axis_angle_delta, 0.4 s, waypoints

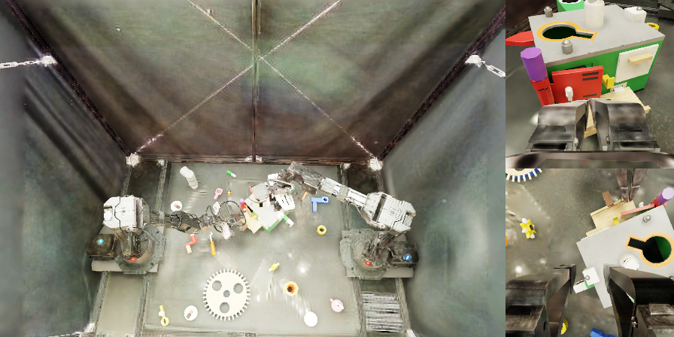R 131 -78 215, -25 23 -94, 92 37 -16, 27. L 136 45 70, 35 -82 -45, -92 -40 0, 0. Camera -223 0 1250, 44 0 -90, 2 -100 1

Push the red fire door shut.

right position: -7.1 -9.6 2.6; rotation: -0.41 -0.33 -0.85 15.9; gripper: 2.7
left position: 0.1 -0.9 1.2; rotation: -0.63 -0.23 -0.74 1.7
